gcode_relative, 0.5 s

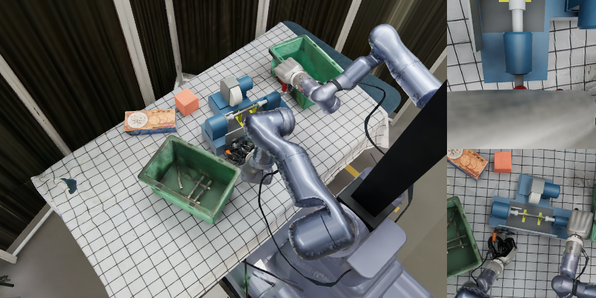R 485 -233 159, 9 -2 -100, 98 -19 9, 25, tips -12 95 117, -28 117 143, -27 72 89, -41 85 76, -54 84 63. L 430 81 53, 74 53 -42, 6 -67 -74, 31, tips 1 97 115, 18 126 137, 22 85 85, 38 88 75, 62 88 84. Camera -26 490 1081, 41 -34 -85, -63 -77 0

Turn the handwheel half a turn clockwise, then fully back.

T1 G91 G1 X0.3 Y-3.3 Z0.5 A0.4 B-0.2 C0.1 S42.0
T1 M100 (thumb) -1.0 -2.5 3.7
T1 M100 (index) -0.1 4.1 1.3
T2 G91 G1 X0.4 Y-0.4 Z0.4 A-0.1 B0.0 C-0.1 S3.1
T2 M100 (thumb) -1.3 3.1 -6.1
T2 M100 (index) -0.4 -5.9 -1.9
